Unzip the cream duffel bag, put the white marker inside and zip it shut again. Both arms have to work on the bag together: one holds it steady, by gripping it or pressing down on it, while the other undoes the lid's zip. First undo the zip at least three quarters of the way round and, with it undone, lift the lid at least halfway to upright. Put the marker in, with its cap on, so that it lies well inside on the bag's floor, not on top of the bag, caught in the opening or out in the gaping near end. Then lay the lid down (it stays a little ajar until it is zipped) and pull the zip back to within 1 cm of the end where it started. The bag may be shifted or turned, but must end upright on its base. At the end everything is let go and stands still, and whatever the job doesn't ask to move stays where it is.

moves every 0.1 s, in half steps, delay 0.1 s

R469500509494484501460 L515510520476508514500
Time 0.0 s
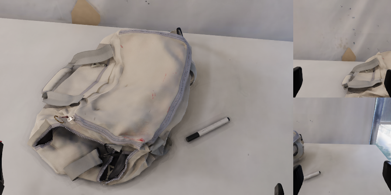C556 R569625291514503599599493486099 L421622311508500600600500492099

R440498519486466502460 L530520540453514527500
R415496526480454501460 L544526556439522539500
R407488527478452499474 L550526564436528546500
R403486530479452497487 L554532569438534547500
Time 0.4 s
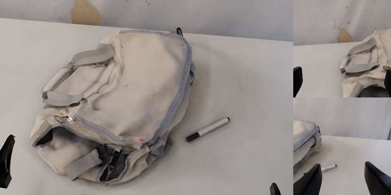C556 R559626294496513599600494505048 L426626318514526595598510483099

R399484531479454495500 L557534573440538547500
R396484533479456495500 L563536576443548542500
R392484534481458495500 L570538579445552538500
R390486534483462494500 L575540584450562531500
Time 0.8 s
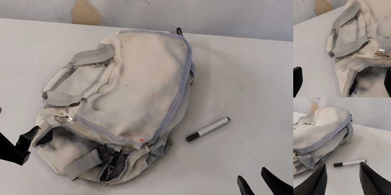C556 R542626299471528592595494532040 L435633330521561576586526456099

R388486534485464494500 L575542586455566527500
R388486534487468496500 L582542589464574517500
R388484534491470495500 L582540589469578510500
R388484534493474497500 L584544593471568498500
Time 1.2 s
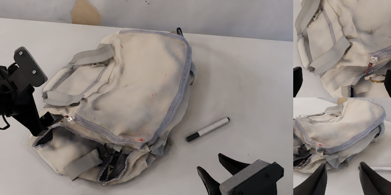C556 R523626305455539580586495551040 L448641345532582547558522422099

R388484534496476499500 L586548593472558490500
R388484534496478501500 L583552587467526482500
R388484534498480502500 L580556579461500481500
R388484534500482502500 L574556568453468482500
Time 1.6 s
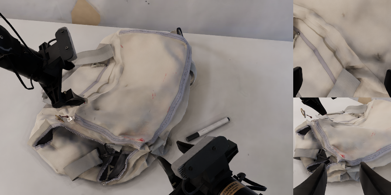C556 R505626310445545571578496563040 L460649361545586524536507407099

R388484534501482504500 L571554558450446487500
R388484534503484506500 L565552547450434489500
R388484534505486505500 L557552546452428493500
R390484534505486507500 L553552545455426494500
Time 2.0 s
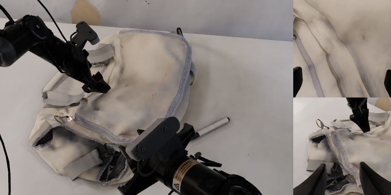C556 R487625316439545565571497570040 L470659373546588515561482423099

R392486534505488507500 L551552547457422494500
R396496535505490507500 L535548529471448496500
R402504536505492507500 L520546511484472498500
R416520536505494507500 L508538501494494501500
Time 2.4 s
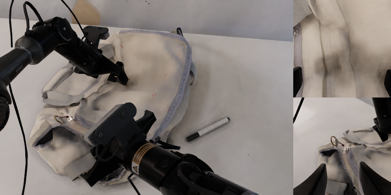C556 R470626321434543561567498574040 L476668379542590513583467455099

R426532537505496505500 L506532501
R439542539505496505500 L506524497
R445546538505498505500 L505520493
R461526526505498505500 L505524489
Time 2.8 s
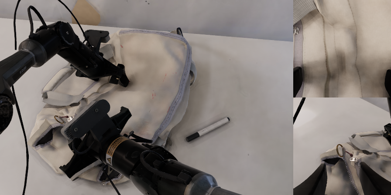C556 R459634327432542560565498576040 L476671380542590514584467457099

R478506513505498503500 L504526487
R487490506505498503500 L504526487
R490484503505498503500 L504526487
R490488501 L504524487
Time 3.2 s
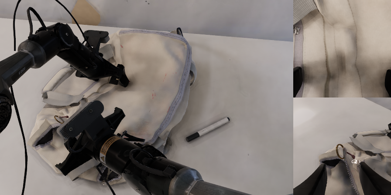C556 R456637329432542560565498576040 L476671380542589515584467457099

R492490501 L504524487
R494492501 L504524487
R496494501 L504524487
R498496498 L505524489
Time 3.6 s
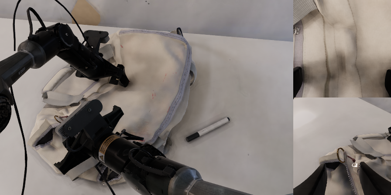C556 R456636330431540560565497576040 L476671380543589515584467457099

L505522489
L505522489
L505522489
L505522489
L505520489
L505522489
L503522490
L505522489
L505522489
L503520490
R484510514 L505526489
R468522529 L505530489
R455528539 L503530490
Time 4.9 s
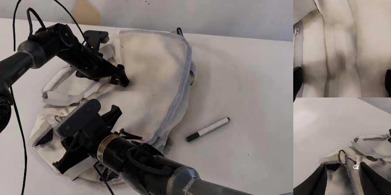C556 R454636331431539560565497576040 L477671380543589515584467457099

R451532541500500502500 L503528490
R468522529 L503528490
R484510514 L503528490
R495500507 L503528490
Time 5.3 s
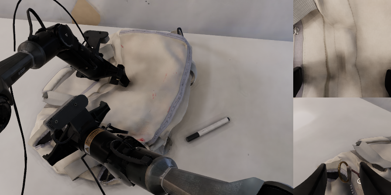C556 R448641336431539560565498576040 L477671380543589516584467457099

R497496505 L503528490
R498498502502500500488 L503528490
R498500502500500500488 L503528490
R500500502500500500493 L503528490
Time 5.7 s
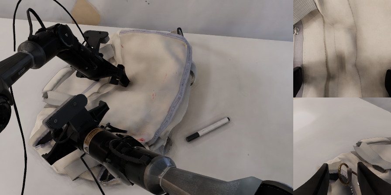C556 R447641336430539560565498576032 L477671380543589516584467457099

L503528490
L503528490
L503528490
R500500500500500500472 L503528490
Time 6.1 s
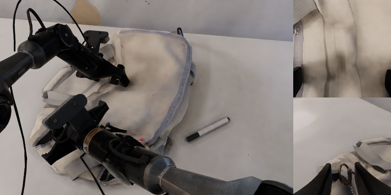C556 R447641336430539560565498576028 L477671380543589516584467457099

R500500500500500500472 L503528490
R500500500500500500486 L503528490
R500500500500500500490 L503528490
R500500500500500500490 L503528490
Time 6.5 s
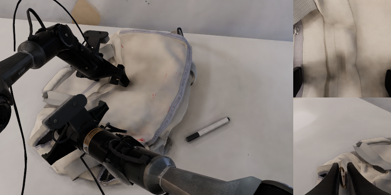C556 R447641336430539560565498576010 L477671380543589516584467457099

R500500500500500500490 L503528490
R519502491498502498490 L503528490
R540504484497504496490 L503528490
R564512479493506491490 L503528490
R578518483488508486490 L503528490
